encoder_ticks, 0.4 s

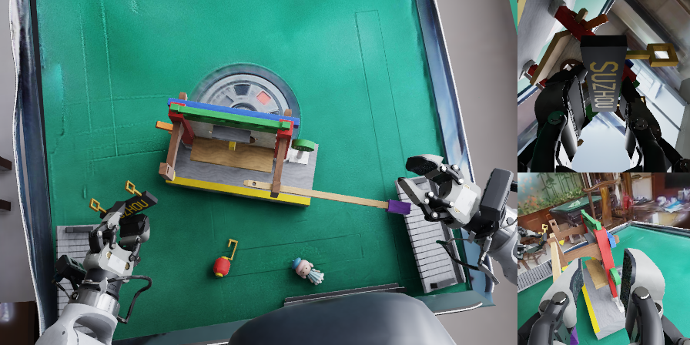R joints 44 13 -79 -117 -35 -27 -41, 338 -215 290, 62 77 17, 78 -58 -21, 35. L joints 131 -31 -89 -136 -80 -11 17, 341 239 204, 87 -30 -38, 49 50 72, 28. Camera 216 33 1147, 17 -2 -98, -13 -99 0
2554,2201,1145,719,1645,1745,1580,35,3542,1696,1030,502,1140,1925,2237,28

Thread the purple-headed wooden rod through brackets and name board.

2554,2201,1145,719,1645,1745,1580,35,3464,1576,1227,564,1510,1797,2176,0
